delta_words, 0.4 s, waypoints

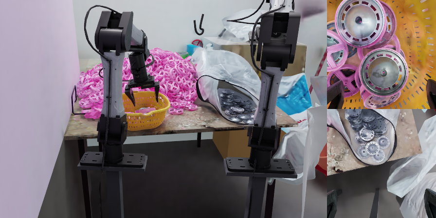R 369 247 1122, 4 90 44, 100 -1 -8, 98. L -69 457 1189, 18 98 2, 98 -18 0, 90. Camera 554, 0 38 92, 100 -1 0

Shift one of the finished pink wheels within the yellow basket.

R right 0 open 1 L right 2 down 22 near 2 tipnear 1 ccw 3 tipright 2 open 1
